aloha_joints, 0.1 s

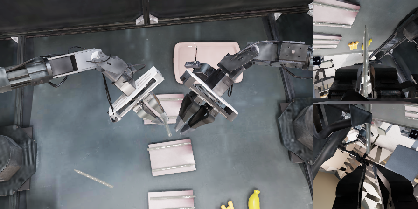R joints -20 -12 29 70 54 49, -19 -47 273, -54 72 -44, -46 -69 -56, 9. L joints 22 5 14 -57 54 -63, 23 -11 209, -51 -61 -60, 50 -78 38, 7. Camera -184 14 937, 32 -2 -95, -10 -100 -1
[0.386, 0.094, 0.251, -0.996, 0.943, -1.094, 0.12, -0.357, -0.214, 0.503, 1.214, 0.949, 0.847, 0.15]

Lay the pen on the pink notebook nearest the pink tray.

[0.386, 0.094, 0.251, -0.996, 0.943, -1.094, 0.00, -0.379, -0.242, 0.508, 1.200, 0.970, 0.866, 0.15]
